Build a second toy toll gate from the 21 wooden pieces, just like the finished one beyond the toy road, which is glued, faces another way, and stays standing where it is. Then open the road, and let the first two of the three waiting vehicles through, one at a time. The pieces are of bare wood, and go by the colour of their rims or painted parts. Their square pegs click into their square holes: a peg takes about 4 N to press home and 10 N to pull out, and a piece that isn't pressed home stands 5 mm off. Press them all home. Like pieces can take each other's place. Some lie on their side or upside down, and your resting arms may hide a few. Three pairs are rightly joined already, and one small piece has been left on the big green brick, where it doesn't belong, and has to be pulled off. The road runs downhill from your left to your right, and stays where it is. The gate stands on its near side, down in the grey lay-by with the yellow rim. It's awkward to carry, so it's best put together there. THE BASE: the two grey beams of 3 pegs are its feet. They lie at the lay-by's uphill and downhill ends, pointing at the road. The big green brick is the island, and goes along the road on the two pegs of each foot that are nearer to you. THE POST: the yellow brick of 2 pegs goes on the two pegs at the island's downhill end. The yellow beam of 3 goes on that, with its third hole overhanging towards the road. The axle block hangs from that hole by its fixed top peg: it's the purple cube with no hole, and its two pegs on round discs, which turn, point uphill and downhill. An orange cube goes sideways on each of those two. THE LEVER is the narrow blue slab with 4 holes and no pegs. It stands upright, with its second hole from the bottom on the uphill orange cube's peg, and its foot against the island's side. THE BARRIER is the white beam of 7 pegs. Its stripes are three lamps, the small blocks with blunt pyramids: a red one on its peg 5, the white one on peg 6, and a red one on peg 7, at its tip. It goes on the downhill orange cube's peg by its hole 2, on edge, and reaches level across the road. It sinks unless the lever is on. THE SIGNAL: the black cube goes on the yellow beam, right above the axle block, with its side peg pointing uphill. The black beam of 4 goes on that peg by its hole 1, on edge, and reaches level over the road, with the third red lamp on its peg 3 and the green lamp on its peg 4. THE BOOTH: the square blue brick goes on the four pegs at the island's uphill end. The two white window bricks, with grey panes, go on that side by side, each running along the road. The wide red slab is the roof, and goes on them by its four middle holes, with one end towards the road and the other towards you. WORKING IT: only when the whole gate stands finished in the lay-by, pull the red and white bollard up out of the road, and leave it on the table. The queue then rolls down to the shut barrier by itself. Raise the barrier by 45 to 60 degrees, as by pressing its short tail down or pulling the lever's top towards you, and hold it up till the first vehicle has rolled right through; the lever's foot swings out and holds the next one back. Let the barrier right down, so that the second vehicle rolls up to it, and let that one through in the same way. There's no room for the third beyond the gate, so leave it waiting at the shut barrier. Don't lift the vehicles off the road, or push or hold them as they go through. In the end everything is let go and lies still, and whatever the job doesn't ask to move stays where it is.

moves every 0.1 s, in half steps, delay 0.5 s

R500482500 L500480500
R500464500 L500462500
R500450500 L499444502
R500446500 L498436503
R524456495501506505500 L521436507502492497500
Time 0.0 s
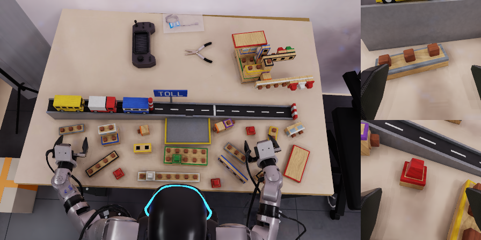C570 R568736320488541590595479522082e560715235 L398737321501527596599513495082e428712244

R550462489504510509500 L542438510503486495500
R565468487506514513500 L558436515503486495500
R573472485505514515500 L565444515501484494500
R572470486505514515500 L569454512500480493500
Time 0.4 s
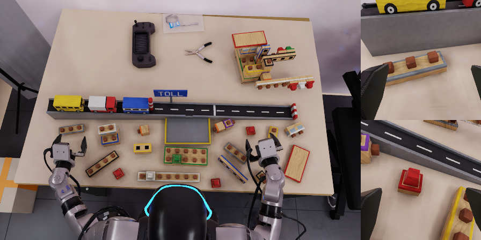C570 R569729320489542590595478522082e562714235 L399731320502528596599514494082e427712241

R572470486506514513500 L570462510500480493500
R571468485506514513500 L575470513500482493500
R572468486506516513500 L578474513497480494500
R571468485506516513500 L578480513497480494500
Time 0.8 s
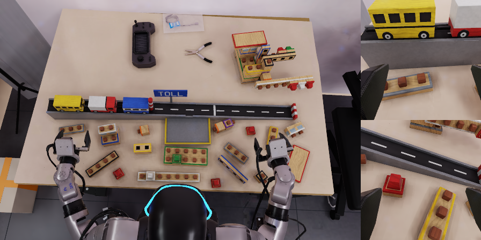C570 R577724318492539592597483516082e564711235 L407721323494527596599511503082e427712238

R571468485506514513500 L579484511496480495500
R571468485506514513500 L577488510496480495500
R568470486506514513500 L576490509496484495500
R547480490506510510500 L553494505496490500500
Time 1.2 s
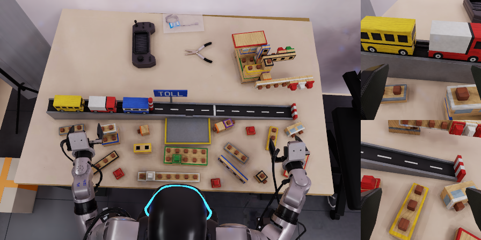C570 R590719315497536593599490507082e567709235 L420714326483527595599506516082e432716243

R525488493503504506500 L543502506497492501500
R508492498 L540508507498492499500
R503492499 L542508508501492498500
R502492501 L534504508500492500500
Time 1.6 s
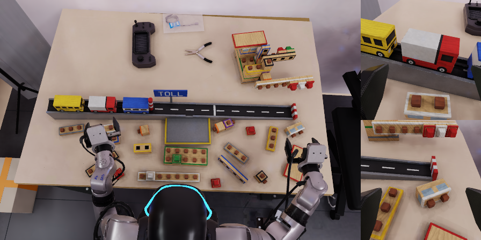C570 R602715313503533594600497498082e569705237 L433711328472529592596501528082e441720252

R502490501 L530502508500494500500
R502492501 L527500506
R502494501 L525502505500498500500
R502496501 L524500507501498498500
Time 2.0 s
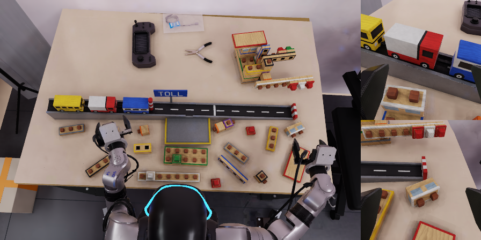C570 R604714312504533594600500496082e570704238 L440712329468531590594501533082e449722256

L526500508501498498500
L524500507501498498500
L520498505
L516496504
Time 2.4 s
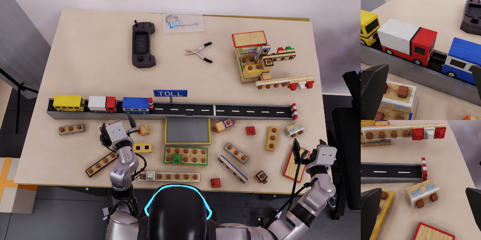C570 R605713312504532595600500496082e570703238 L443713329464531588593501537082e453723257

L511496504
L511496504
L511496504
L512496503
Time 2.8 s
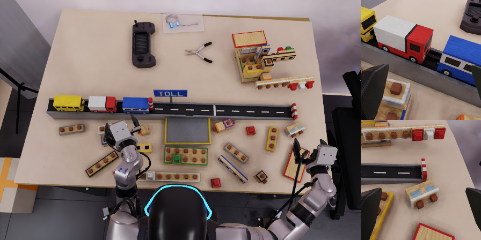C570 R605713312504532595600500496082e570703238 L445714330463532587592500540082e455723257

L510496503
L506498501
hold
hold
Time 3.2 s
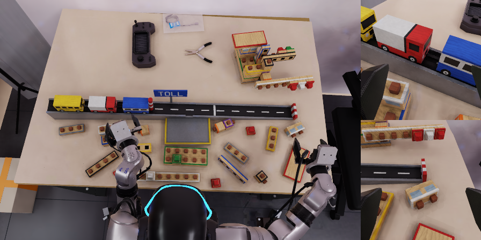C570 R605713312504532595600500496082e570703238 L445714330463532587592500540082e455723258

hold
hold
R471510497497488498474
R441522494494474499474
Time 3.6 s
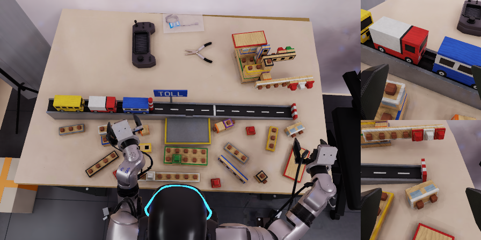C570 R605713312504532595600500496082e570703238 L446713330463531588592500539082e456723258

R443522495494474499485
R436524495494470499500
R430526494493466496500
R439524493495472497500
R438524492494472499500
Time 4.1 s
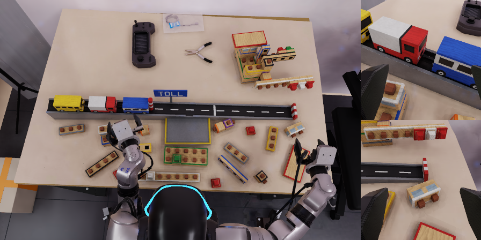C570 R601714312498534594600499502058e570704237 L447713330463531588592499539082e456723258

R429528491492468498500
R442524492494474499500
R439526493494472499500
R432532491492470498500
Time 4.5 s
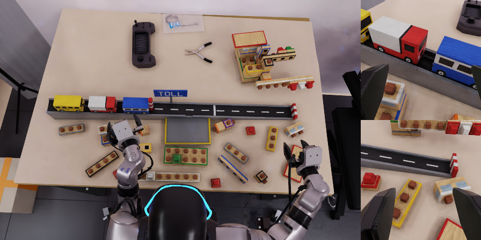C570 R590718311482537591598497520056e569705234 L447713330463531588592499539082e456723258

R443528490493474496500
R440528488493472496500
R433530489492468498500
R443526490492474498500
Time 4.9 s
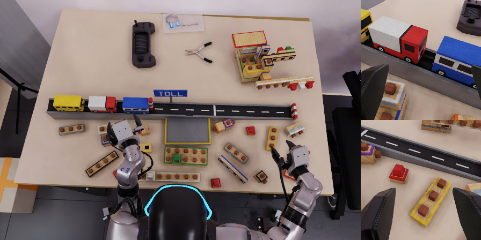C570 R580721310468540586593497536056e569706233 L447713330463531588592499539082e456723258

R443526490492476498500
R443524490494476499500
R442522492494474499500
R464516495497482498500
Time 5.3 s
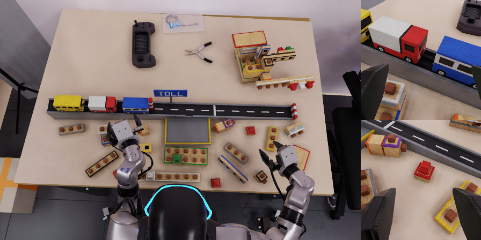C570 R569725309454544577585497553056e568706233 L447713330463531588592499539082e456723258

R469516494497486498500
R471514495497488498500
R470512496496488500500
R474512497497488501500
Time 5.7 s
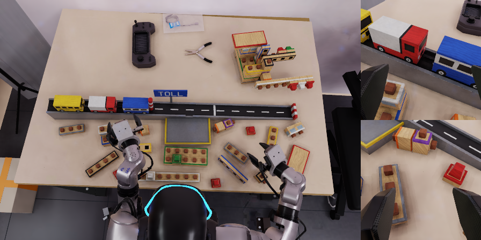C570 R560729307443548567576498565056e568707234 L446713330463531588592499539082e456723258

R479512497497490501500
R481512496498492499500
R481510496497494501500
R481510496497492501500
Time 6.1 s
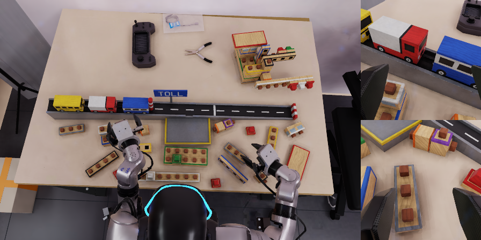C570 R555730307439550562570499571056e568707235 L447713330463531588592499539082e456723258

R483508497497494501500
R489506498
R494506499
R496504500
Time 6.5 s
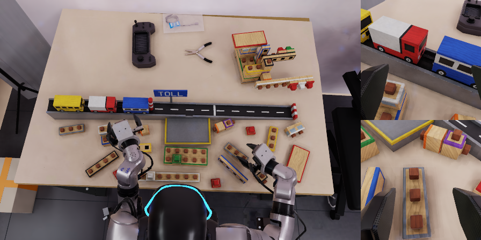C570 R552732306436551558566499575056e568707236 L447713330463531588592499539082e456723258

R498504499
R498502499
R497502501
hold
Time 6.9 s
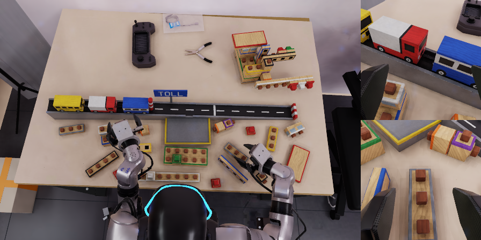C570 R550732306434551555564500577056e567708236 L446713330463531588592499539082e456723258

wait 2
R492516507
R484526512502498501500
R486532513
R491528508
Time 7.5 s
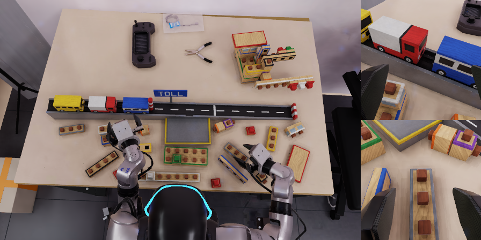C570 R550733306434551555564500577056e567708237 L446713330463531588592499539082e456723258

R493522508
R493518508
R493518508
R494518506
R495514504
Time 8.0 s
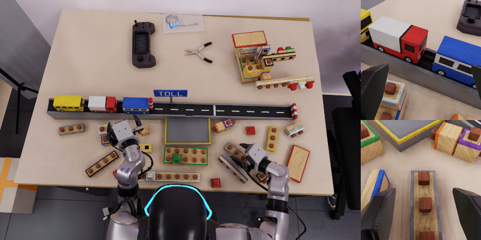C570 R547737308433550555563500577056e565710238 L446713330463531588592499539082e456723258

R495512504
R494512506
R495510504
R497506501
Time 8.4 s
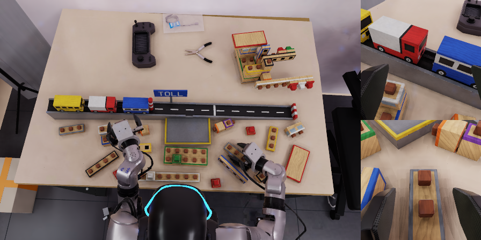C570 R546740309433550555563500577056e564711240 L446713330463531588592499539082e456723258

R500502500500500500460
R500500500500500500460
R500500500500498500460
R498502499500498500470
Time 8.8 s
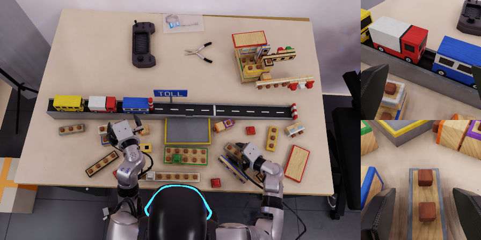C570 R545742310433550555564500577056e563712240 L446713330463531588592499539082e456723258

R500502500500500500470
R500500500500500500470
hold
hold
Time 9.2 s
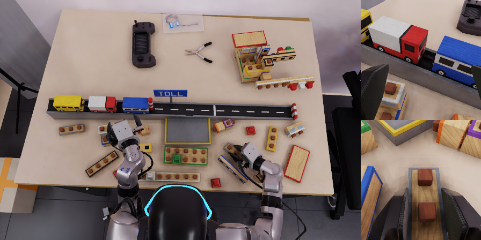C570 R545742310433551555564500577031e563712240 L446713330463531588592499539082e456723258

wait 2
R494468506500506500490
R488438509500512500490
R474416522502524501490
R464416530502534501490
R460440534502540501490
R460460534500542500490
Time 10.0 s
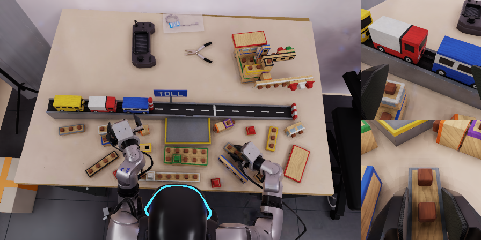C570 R545741310434551555564500577031e564712240 L446713330463531588592499539082e456723258

R462478534500544500490
R460486533498544499490
R461492531497542498490
R463492532498542496490
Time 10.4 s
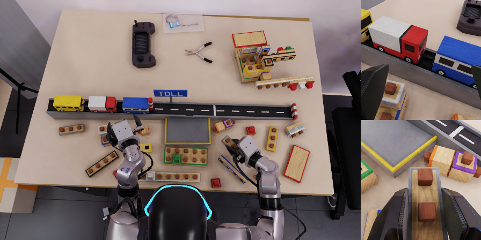C570 R539728315444550566576500565031e563712242 L446713330463531588592499539082e456723258

R466496531498544496490
R466496531498544496490
R469508530499540495490
R473516526500536493490
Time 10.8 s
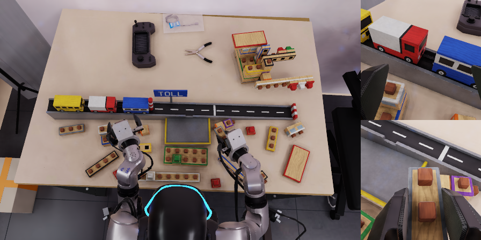C570 R531724322462549579590502543031e553718249 L446713330463531588592499539082e456723258

R477522524499528495490
R479516520503518495490
R484514516503510495490
R484512512
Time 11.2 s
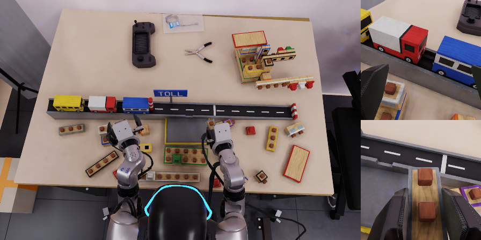C570 R524723327483550585598503518031e537721256 L446713330463531588592499539082e456723258

R483510509503502499490
R484510507
R482508508503502499490
R482508508
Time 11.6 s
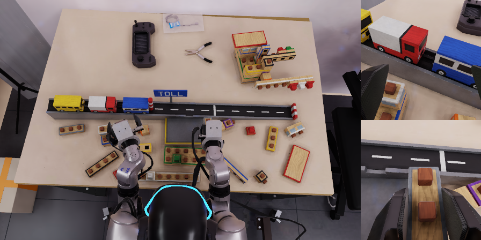C570 R522728331497552586600500503031e529722257 L446713330463531588592499539082e456723258

R483504506
R485498503
R486494501
R486494501
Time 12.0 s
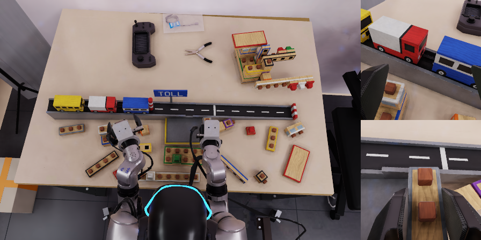C570 R522731332500552585600500500031e527722256 L446713330463531588592499539082e456723258

R485492503
R485492503
R488494500
R493494500
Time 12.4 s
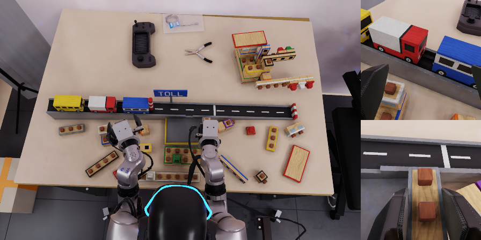C570 R522733332501552585600500499031e527722255 L446713330463531588592499539082e456723258

R495496501
R499496502
hold
hold
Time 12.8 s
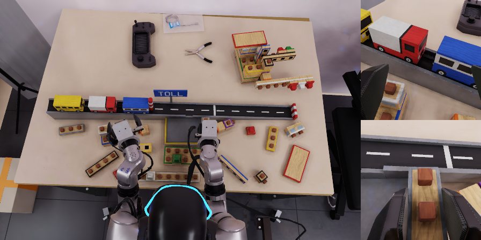C570 R520732332500552586600500500031e526722255 L446713330463531588592499539082e456723258

hold
R496512502
R493522505499500502490
R493524505
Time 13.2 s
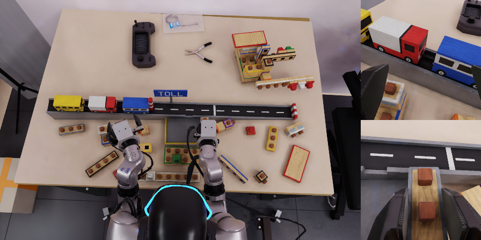C570 R520732332500551586600500500031e526722255 L446713330463531588592499539082e456723258

R496524502
R501524503
R502520501
R502518501
R503518499
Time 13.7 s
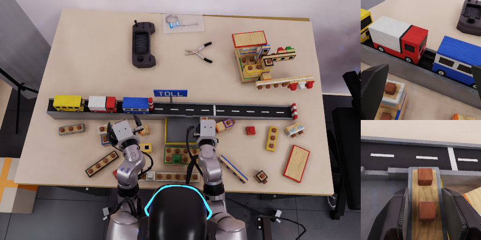C570 R519734333500551586600500500031e526722255 L446713330463531588592499539082e456723258

R505516499
R508510498
R511506497
R514506496
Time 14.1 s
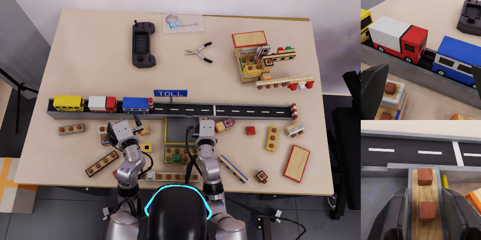C570 R519736334500551586600501500031e526723254 L446713330463531588592499539082e456723258

R511504497
R506504497
R505504496
R505506496
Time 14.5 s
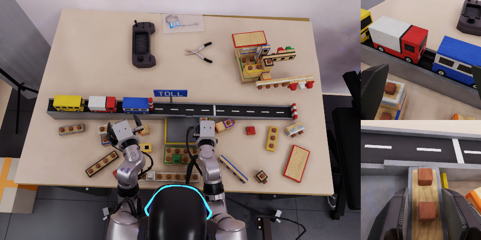C570 R520738334500551586600500500031e527723254 L446713330463531588592499539082e456723258

R505506496
R504506498
R504506498
R504504498
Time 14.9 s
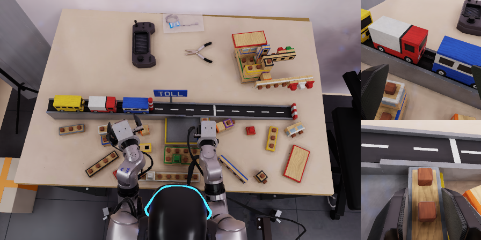C570 R520738334499551586600500501031e527723254 L446713330463531588592499539082e456723258

R504504498
R504504498
R504504498
R503504499
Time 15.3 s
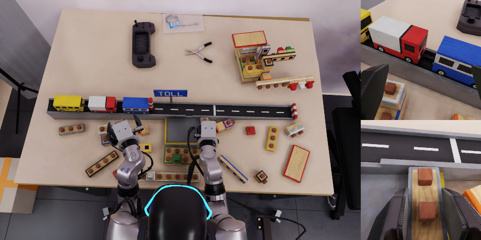C570 R520738334499550586600501501031e527723254 L446713330463531588592499539082e456723258

R501504498
R501504498
R501504498
R501504498
R501504498
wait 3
R501502498498500499521
R501504498498500499521
R500500500500500500517
R497490505
R494486506
R494488506
R495490504
R497492505
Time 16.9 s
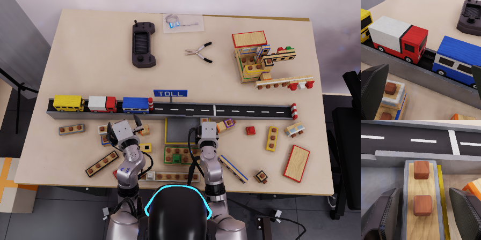C570 R521740333500553585600500500051e528723253 L446713330463531588592499539082e456723258

R498494503
hold
hold
hold
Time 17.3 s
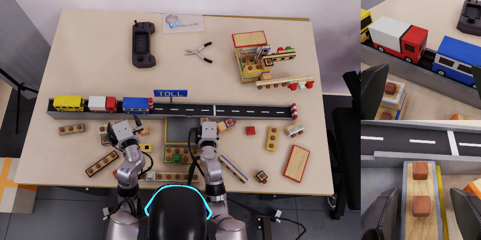C570 R521739333500552585600500500051e528723253 L446713330463531588592499539082e456723258

R500488488 L471494497494504499474
R500476477 L442490497488508497474
R500468468 L423484493484510496486
R507466476506500494500 L422498492483510493500
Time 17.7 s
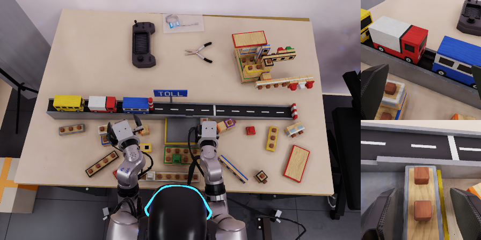C570 R521738334500551586600500500051e528723254 L446713330463531588592499539082e455722258

R514462487512502491500 L423512490482512492500
R519462495516502488500 L422522492482512492500
R523462497517504487500 L422528492483510490500e414466469
R525462496517504487500 L422526492484510491500e414460460
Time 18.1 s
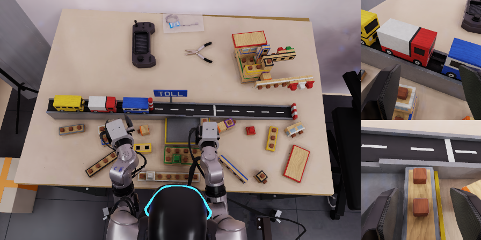C570 R521734331500550586600500500051e528723253 L439712330466536587593502536057e450721260

R524460498517504487500 L427524495485510489500
R524458498519506488500 L428526498486510488500
R524460498520506486500 L424530496487508490500
R525460496518506485500 L422532495486508492500
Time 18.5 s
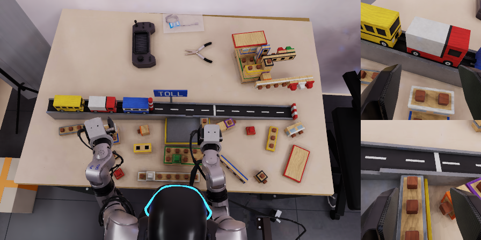C570 R524727330504543590600494499051e529724252 L424715328472547584595504530057e438715259

R546470492512502495500 L424538496490506494500
R565478487504500505500 L425544494489504496500
R577484482500498512500 L426548492490504497500
R580486481498498515500 L446526494
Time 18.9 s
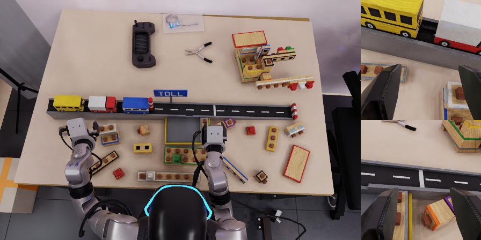C570 R528719329509531595599487495051e533724251 L412720327481557580598501522057e426708254

R581488480498498515500 L469504498
R577488482498500515500 L486488501
R556494486498500511500 L487484502
R548496488498500508500 L486482504
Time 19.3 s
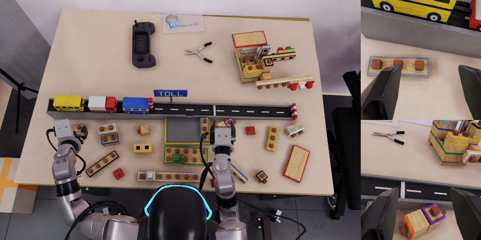C570 R537714328509525596599486495051e538724249 L401729326488564576599499517057e422702252

R544498488498500508500 L487482502
R545500489496502507500 L490486501
R540504491496502507500 L493490500
R534504492497502505500 L496496500
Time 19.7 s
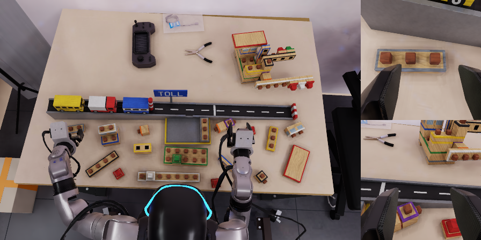C570 R549711325506525597600493496051e544723248 L399732325489566575599498516057e421701252

R527504493
R526502494498502503500
R525502493
R526504494498502503500
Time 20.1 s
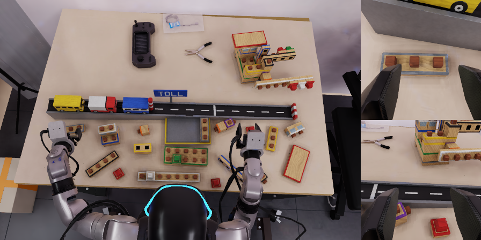C570 R555709324504526597600496497051e548721247 L397730325488564576599499517057e421700252

R525504493
R519504495
R514504496
R511506497
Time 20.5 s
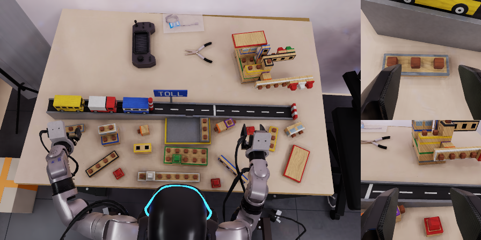C570 R558709323503526597600498497051e550721247 L397730325487564576599499517057e421700252

R511506497
R511504497
R509504496
R506504497
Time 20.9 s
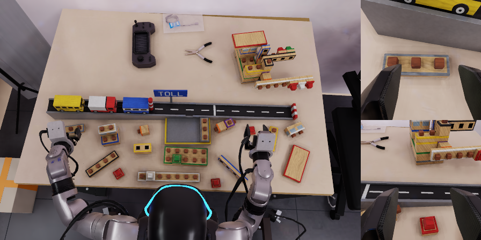C570 R560709323503526597600499497051e551720247 L397730325487564576599499517057e421700252

R504504498
R503502499
hold
hold
hold
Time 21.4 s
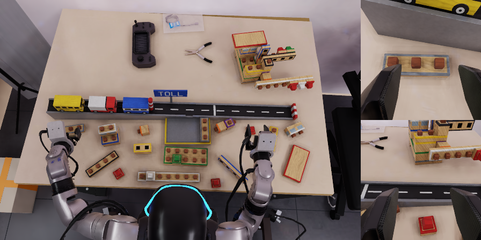C570 R561709323503526596600499497051e551720246 L397730325487564576599499517057e421700252

hold
L499516509
L497530517
L500536521
L501534514
L503528511
L503524511
L505520512
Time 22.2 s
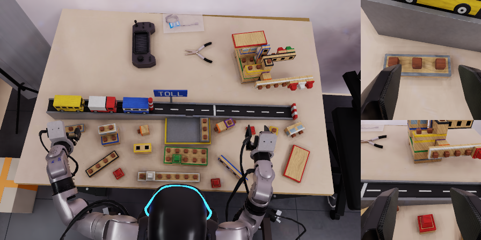C570 R561709323504527596600499496051e551720246 L396731327487564576598499517057e421700253

L505520512
L506516510
L506516510
L507518511
